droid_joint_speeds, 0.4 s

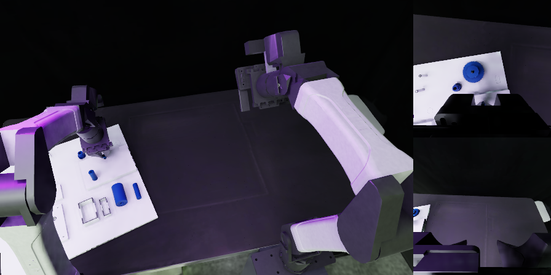R joints 0 72 70 -40 0 0, 336 -249 222, 74 1 -67, 0 -100 -1, 73. L joints -9 112 79 -32 -5 -12, 416 189 38, 43 3 -90, 6 -100 0, 9. Camera -131 8 719, 61 -16 -78, -25 -97 0

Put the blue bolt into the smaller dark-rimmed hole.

[0.00, 0.00, 0.00, 0.00, 0.00, 0.00, 0.01, -0.01, -0.07, 0.13, -0.17, -0.01, 0.00, 1.00]
